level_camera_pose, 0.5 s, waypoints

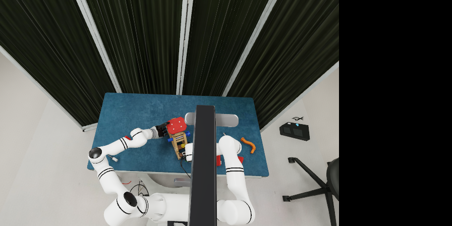R 119 1220 306, -74 67 6, 65 70 29, 18, tips -9 81 131, -8 124 137, -15 90 84, -33 89 79, -52 94 76. L 7 1074 505, 83 -5 56, -10 97 23, 16, tips -7 73 134, -5 113 140, 5 84 86, 23 85 82, 42 91 79. Camera 1268, 1 88 48, 100 -1 0
R530805327426567506565570529018t500500500i500500500m500500500r500500500l500500500 L502769376583495556490597523016t500500500i500500500m500500500r500500500l500500500

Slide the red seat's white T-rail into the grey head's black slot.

R530805327426567506565570529000 L503770373583495556490597523000
